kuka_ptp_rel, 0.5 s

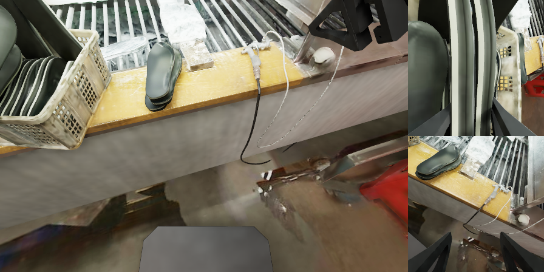R joints -74 50 58 -139 -55 -33 88, 491 -157 361, 71 25 -66, 58 -74 35, 62. L joints 51 -63 -25 49 95 -19 -81, 612 568 243, 52 -45 -73, -3 -86 50, 37. Torso joints 80. Base. Camera 217 23 483, 52 -1 -85, 0 -100 1

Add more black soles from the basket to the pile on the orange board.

L: PTP_REL {A1 0.36, A2 0.02, A3 -0.75, A4 -0.36, A5 0.15, A6 -0.49, A7 -0.18}
L: GRIP(20.5)
